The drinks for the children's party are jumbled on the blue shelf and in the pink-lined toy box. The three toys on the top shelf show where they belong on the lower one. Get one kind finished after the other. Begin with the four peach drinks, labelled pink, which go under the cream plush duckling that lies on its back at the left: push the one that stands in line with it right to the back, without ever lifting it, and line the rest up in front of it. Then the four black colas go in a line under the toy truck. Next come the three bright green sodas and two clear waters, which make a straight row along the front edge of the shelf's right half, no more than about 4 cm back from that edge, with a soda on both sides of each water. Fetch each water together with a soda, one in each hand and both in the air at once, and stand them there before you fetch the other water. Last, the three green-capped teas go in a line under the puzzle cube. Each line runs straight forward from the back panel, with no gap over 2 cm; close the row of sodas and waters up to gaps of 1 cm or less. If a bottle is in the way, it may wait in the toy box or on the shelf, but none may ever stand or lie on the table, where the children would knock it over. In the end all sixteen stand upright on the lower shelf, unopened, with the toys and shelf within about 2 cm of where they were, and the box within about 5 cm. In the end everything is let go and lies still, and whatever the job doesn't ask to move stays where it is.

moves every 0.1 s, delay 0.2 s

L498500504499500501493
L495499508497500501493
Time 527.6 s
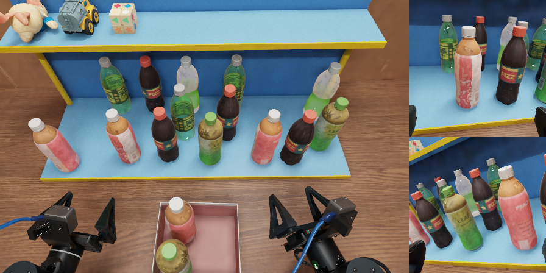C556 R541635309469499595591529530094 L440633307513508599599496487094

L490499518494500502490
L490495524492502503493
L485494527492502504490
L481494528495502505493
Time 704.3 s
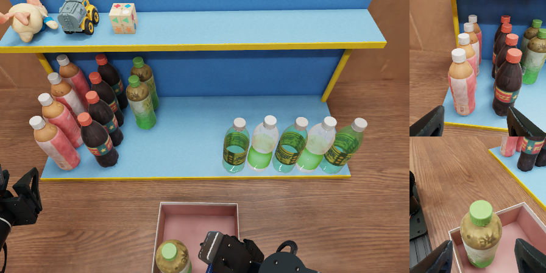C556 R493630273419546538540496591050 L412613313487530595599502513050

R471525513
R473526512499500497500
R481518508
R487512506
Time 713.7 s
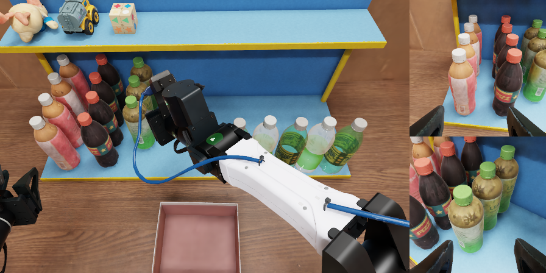C556 R477624352451543575583496556050 L412613313487530595599502513050

R582504470502519500511
R580507472502518500516
R579511472501517500512
R581515472500517499516
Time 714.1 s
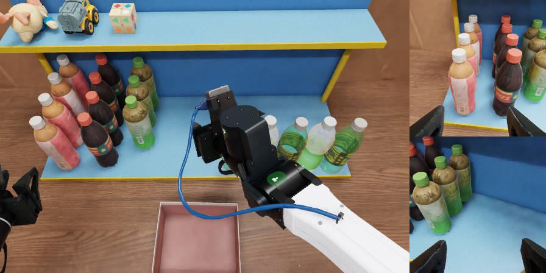C556 R505619341465536586592496539066 L412613313487530595599502513050

R582516471499517499511
R581516470500516499516
R579515470500514499511
R572517471499511498505
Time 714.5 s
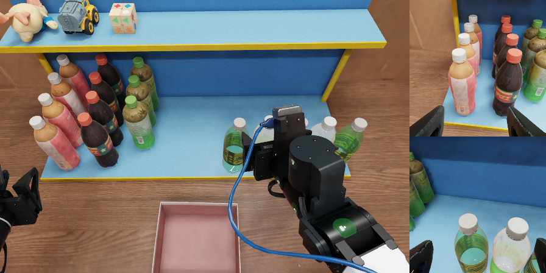C556 R536617332486531594599498516087 L412613313487530595599502513050

R566517473499509498500
R553518477498505498500
R544519481497502498500
R531520486496498499500
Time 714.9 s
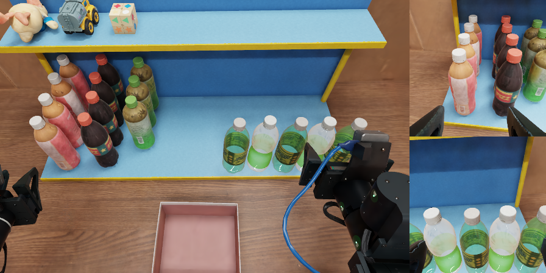C556 R565614321508524597600497492092 L412613313487530595599502513050

R523519489496497500500
R511519494496495501500
R505519498496494501500
R499519501496494501500
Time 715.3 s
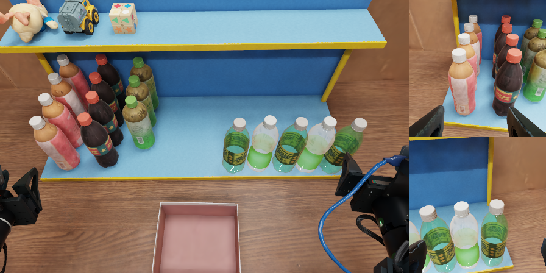C556 R578614316516523596599495485092 L412613313487530595599502513050

R497520502495495501500
R497520503495496502500
R499520503495497502500
R499520503495497502500
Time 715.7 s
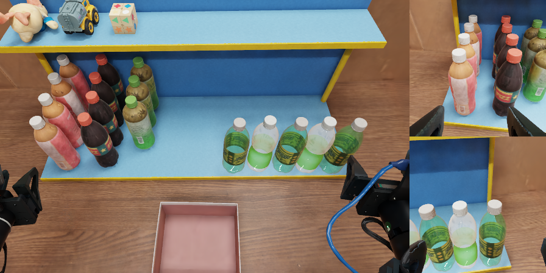C556 R578614315513522597599495488092 L412613313487530595599502513050

R500520503495498502500
R500516503496498502500
R501510502497499501500
R501505501
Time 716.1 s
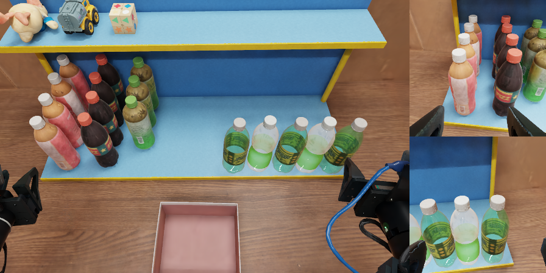C556 R577618316511526596599496490092 L412613313487530595599502513050

hold
hold
hold
hold
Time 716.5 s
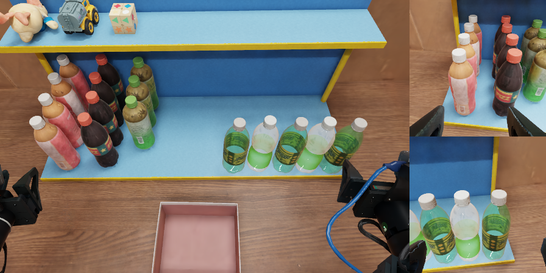C556 R577619316510527596599496491092 L412613313487530595599502513050

hold
hold
hold
hold
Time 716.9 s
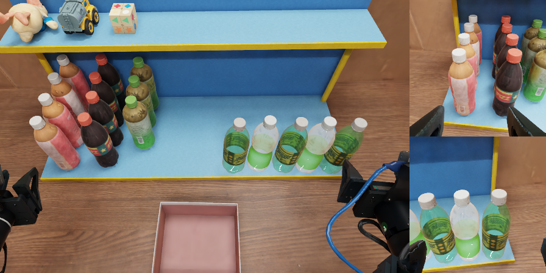C556 R577619316510527596599496491092 L412613313487530595599502513050

hold
hold
hold
hold
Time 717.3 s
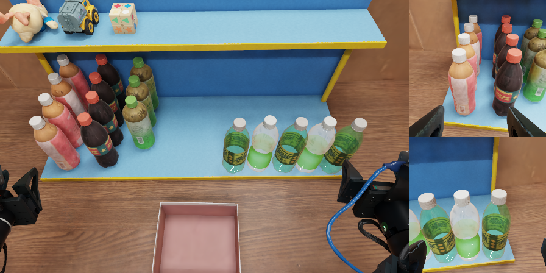C556 R577619316510527596599496491092 L412613313487530595599502513050

hold
hold
hold
